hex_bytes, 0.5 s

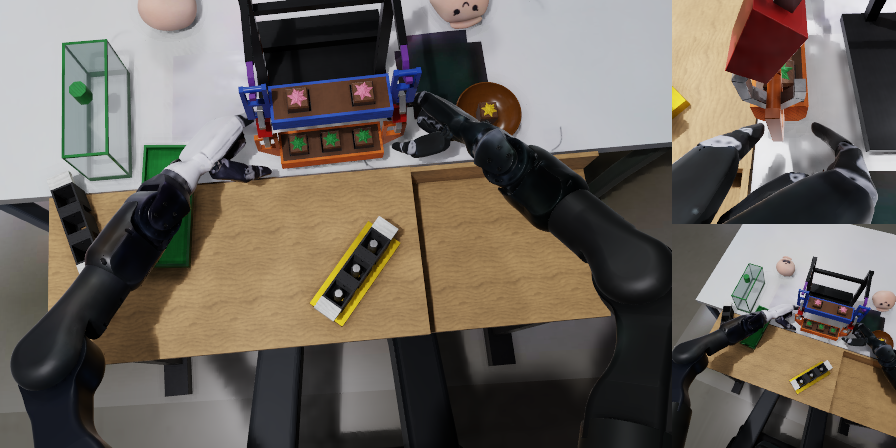R 91 952 374, -74 67 -11, -12 3 99, 40, tips -4 92 169, -5 149 186, -15 93 120, -33 96 122, -55 97 120. L -106 951 347, 74 67 -3, 15 -12 98, 72, tips -2 95 161, -2 189 162, 8 104 106, 27 105 107, 46 109 109. Camera 1014, 0 97 23, 100 0 0

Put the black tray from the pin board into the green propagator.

8407F37298008008007868008008008008008008008008008008008008008008007B47F37377FE7FE8041FE800800800800800800800800800800800800800800800
